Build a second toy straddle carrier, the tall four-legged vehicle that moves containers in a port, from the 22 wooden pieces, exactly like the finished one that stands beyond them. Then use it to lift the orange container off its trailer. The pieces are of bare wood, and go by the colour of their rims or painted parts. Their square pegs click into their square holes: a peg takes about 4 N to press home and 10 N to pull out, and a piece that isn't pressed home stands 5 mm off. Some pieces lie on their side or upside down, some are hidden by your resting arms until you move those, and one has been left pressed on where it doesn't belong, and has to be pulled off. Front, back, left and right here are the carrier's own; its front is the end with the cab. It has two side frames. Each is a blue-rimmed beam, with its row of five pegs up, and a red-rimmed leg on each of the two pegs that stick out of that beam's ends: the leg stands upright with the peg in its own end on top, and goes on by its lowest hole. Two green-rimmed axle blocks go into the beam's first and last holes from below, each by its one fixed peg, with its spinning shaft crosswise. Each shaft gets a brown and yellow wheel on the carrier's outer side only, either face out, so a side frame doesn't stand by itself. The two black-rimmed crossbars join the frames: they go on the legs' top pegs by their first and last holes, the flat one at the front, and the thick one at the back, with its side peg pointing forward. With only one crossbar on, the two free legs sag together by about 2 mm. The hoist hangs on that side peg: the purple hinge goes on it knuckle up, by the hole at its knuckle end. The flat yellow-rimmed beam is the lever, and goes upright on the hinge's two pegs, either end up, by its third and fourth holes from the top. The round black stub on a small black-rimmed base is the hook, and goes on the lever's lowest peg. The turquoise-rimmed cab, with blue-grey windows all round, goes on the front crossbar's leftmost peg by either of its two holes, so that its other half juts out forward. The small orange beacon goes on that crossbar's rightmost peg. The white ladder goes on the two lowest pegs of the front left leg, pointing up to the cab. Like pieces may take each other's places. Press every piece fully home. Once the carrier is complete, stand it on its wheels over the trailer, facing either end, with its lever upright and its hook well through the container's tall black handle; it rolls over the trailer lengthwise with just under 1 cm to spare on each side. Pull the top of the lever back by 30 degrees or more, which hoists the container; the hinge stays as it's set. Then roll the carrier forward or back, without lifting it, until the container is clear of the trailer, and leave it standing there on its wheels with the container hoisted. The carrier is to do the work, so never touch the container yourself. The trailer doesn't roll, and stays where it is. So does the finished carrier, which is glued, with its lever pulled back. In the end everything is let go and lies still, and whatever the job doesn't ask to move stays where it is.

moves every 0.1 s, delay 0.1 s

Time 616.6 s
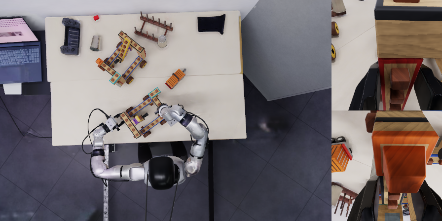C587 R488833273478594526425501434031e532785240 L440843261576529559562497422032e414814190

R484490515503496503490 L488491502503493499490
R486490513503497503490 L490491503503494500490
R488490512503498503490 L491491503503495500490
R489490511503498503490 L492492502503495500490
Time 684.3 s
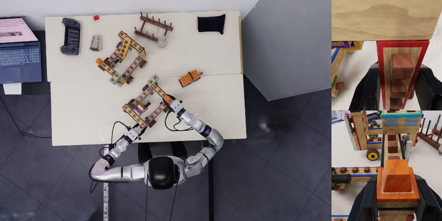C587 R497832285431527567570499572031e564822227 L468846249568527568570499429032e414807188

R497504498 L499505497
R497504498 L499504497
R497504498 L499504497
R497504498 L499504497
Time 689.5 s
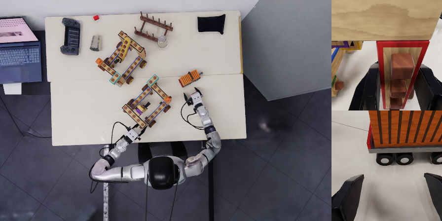C587 R533870299459544580589499546070e563832221 L468847249568527568571500429032e414808187

hold
R500501503
R499502505
R498504508
R496505510
R496506511
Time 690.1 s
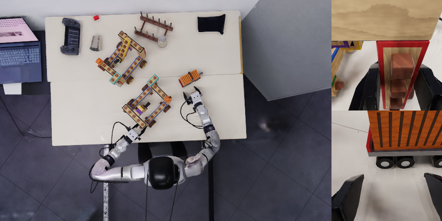C587 R532870302459544580589499546070e561833223 L468847249568527568571500429032e414808187

R497506511
R498506509
R498506508
R498506507
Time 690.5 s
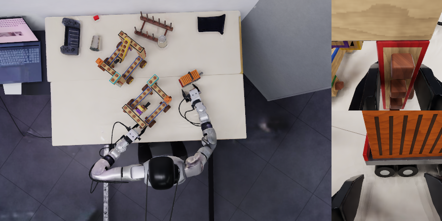C587 R530872306459544580589499546070e556833226 L468847249568527568571500429032e414808187

R498505507
R499504506
R498504505
R498503503
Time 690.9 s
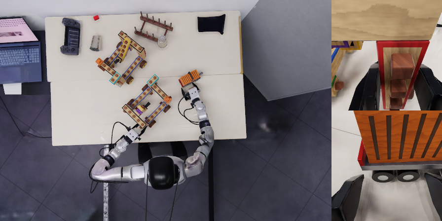C587 R530873308459544580589499546070e553833228 L468847249568527568571500429032e414808187

R498503502
R498502501
R498501501
hold
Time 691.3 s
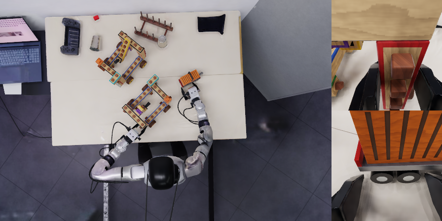C587 R530874308460544580589499545070e552834229 L468847249568527568571500429032e414808187

R498500500
R497500500
R498500500
hold
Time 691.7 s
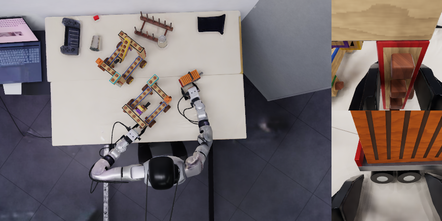C587 R530874308459544580589499546070e552833229 L468847249568527568571500429032e414808187

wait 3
R500500502
R501499504
R501500503500501500460
R502501501500501500460
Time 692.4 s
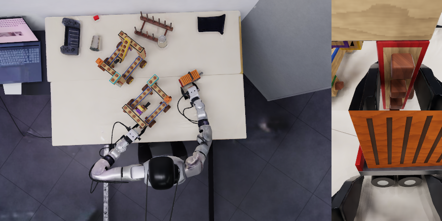C587 R529874309459544580589499546056e551833230 L468847249568527568571500429032e414808187

R501501499500500500460
R501501499500500500460
R500501499500500500460
R501501499500500500460
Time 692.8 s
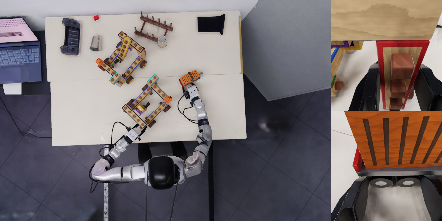C587 R530874309459544580589499546055e551833230 L468847249568527568571500429032e414808187

hold
hold
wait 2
R498501499
R496500499499498500490
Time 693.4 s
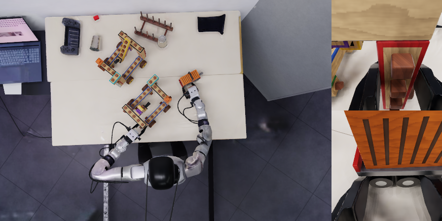C587 R530874309459543580589499546055e551833230 L468847249568527568571500429032e414808187

R492500498499497500490
R488501497499495500490
R485500497499494500490
R482500496500493500490
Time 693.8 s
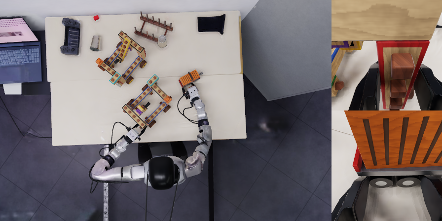C587 R528874309458544579588499547055e551833230 L468847249568527568571500429032e414808187

R480500496500493500490
R479500496500492500490
R479500496499492500490
R480501497499493500490
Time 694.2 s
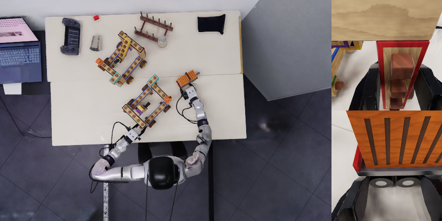C587 R525874308453544577585499552055e550833230 L468847249568527568571500429032e414808187

R481501497500494500490
R482500497500494500490
R482500497500493500490
R482501498499493500490
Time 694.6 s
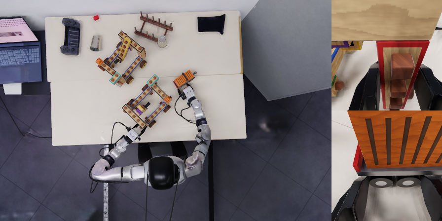C587 R521874307450544575583499556055e549833231 L468847249568527568571500429032e414808187

R483500498499494500490
R485500498499495500490
R485500499500495500490
R484500499500494500490
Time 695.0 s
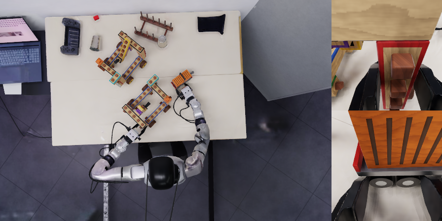C587 R517874307446544572580499560055e547833232 L468847249568527568571500429032e414808187

R484500499500494500490
R486501499499495500490
R486500499500495500490
R486500499500495500490
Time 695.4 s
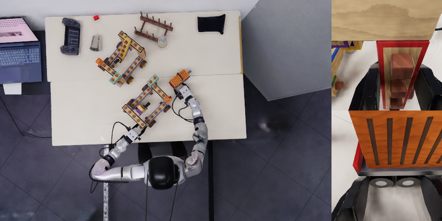C587 R515874308444544570578499563055e545833233 L468847249568527568571500429032e414808187

R486500499500495500490
R486500499499495500490
R488500499499496500490
R490500498499496500490
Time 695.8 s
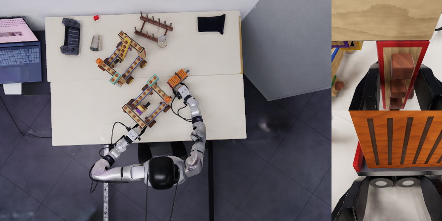C587 R512874308442544569576499565055e542832234 L468847249568527568571500429032e414808187

R491500498500497500490
R492500498
R492500498
R491500498
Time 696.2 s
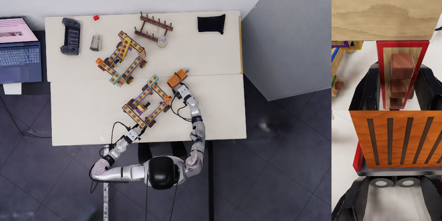C587 R512874308442544568576499566055e542832235 L468847249568527568571500429032e414808187

R491500498
R492500498
R495500499
hold
hold
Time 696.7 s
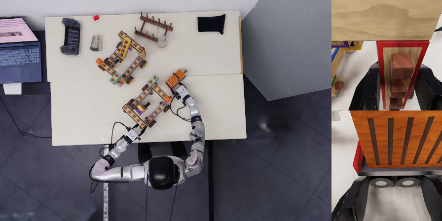C587 R510874307440544567574499567055e541832235 L468847249568527568571500429032e414808187

hold
hold
R501500500500500500514
R501500500500500500514
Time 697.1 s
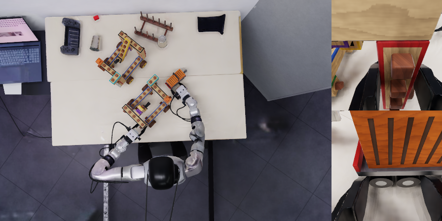C587 R509874307439544566573499568061e541832235 L468847249568527568571500429032e414808187

R501500500500500500512
R505499502
R505499502
R504499502
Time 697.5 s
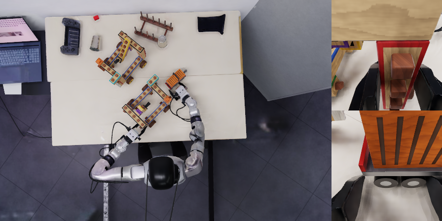C587 R509874307439544566573499568068e541832235 L468847249568527568571500429032e414808187

R504500501
R505499499
R505497496
R506495491
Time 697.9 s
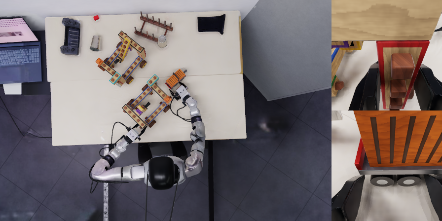C587 R512873306440545567574498567068e545832233 L468847249568527568571500429032e414808187

R506492488
R507487485
R507483483
R511476481499499503484
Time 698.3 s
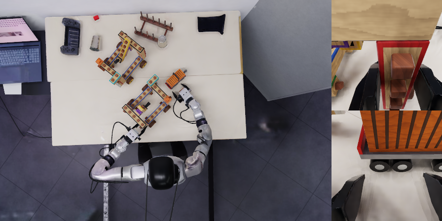C587 R517870301441546566574497568065e556831228 L468847249568527568571500429032e414808187

R512471480500499503484
R520459482500500503491
R527449484500500503500
R533441485500500503500
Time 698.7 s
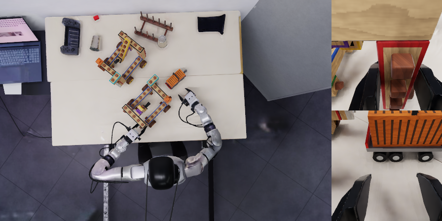C587 R528857295442546567574496567053e567823221 L468847249568527568571500429032e414808187

R532440484500499504500
R533440484500499504500
R534439485500500504500
R530438489500500506500
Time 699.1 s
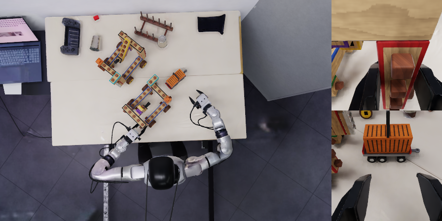C587 R541837289441546566574497567053e575810215 L468847249568527568571500429032e414808187

R526435492501499508500
R517431501501499512500
R512428507501499514500
R491443501501498514500
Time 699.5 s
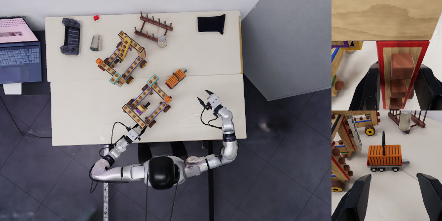C587 R544812290433536565571504570053e576802213 L468847249568527568571500429032e414808187

R478465492500499510500
R457491483501498506500
R443501480504498504500
R436511477506498502500e504518496
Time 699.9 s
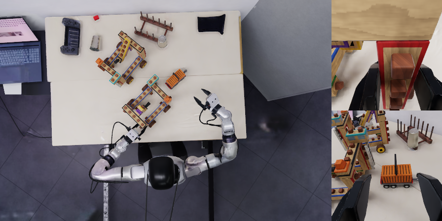C587 R533811286431534564570509571053e575802214 L468847249568527568571500429032e414808187

R435510477508499502500e500525504
R438513477509500500500
R442516477510501499500
R457526487507501498500
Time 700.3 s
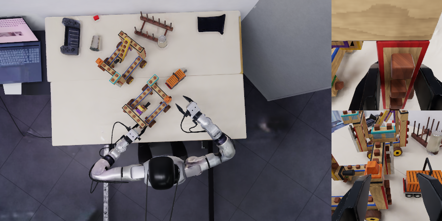C587 R510818277429528565568504573053e574811216 L468847249568527568571500429032e414808187

R473532497505502498500
R490529507503503498500
R498524509502502499500
R503513508
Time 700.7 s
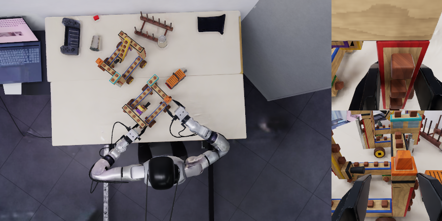C587 R502829277430527566569500572053e571819220 L468847249568527568571500429032e414808187

R503505505
R503500503
R503499503
R502499503
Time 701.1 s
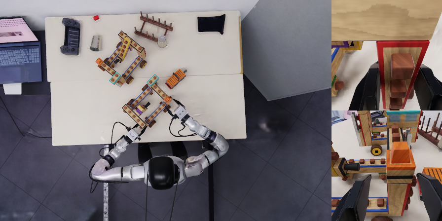C587 R502830277431528567569500572053e571821220 L468847249568527568571500429032e414808187

R502498502
R502498501
hold
hold
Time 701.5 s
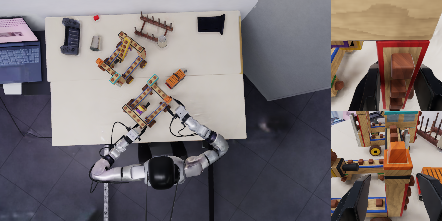C587 R503830278431527567570500572053e571821219 L468847249568527568571500429032e414808187

hold
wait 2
R497500503
R495500506501500500500
R490503511
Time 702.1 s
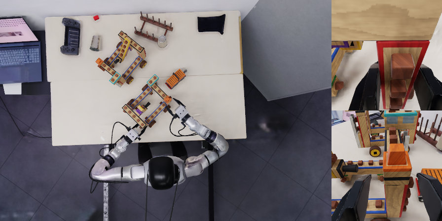C587 R501829279431525568570499572053e569822221 L468847249568527568571500429032e414808187

R487507514
R487508515
R489510514
R491508510
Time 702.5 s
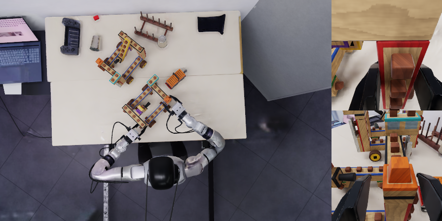C587 R497830283431525568570499572053e566823225 L468847249568527568571500429032e414808187

R493506507
R496504504500500499460
R497502502500500500460
R498500500500500500462
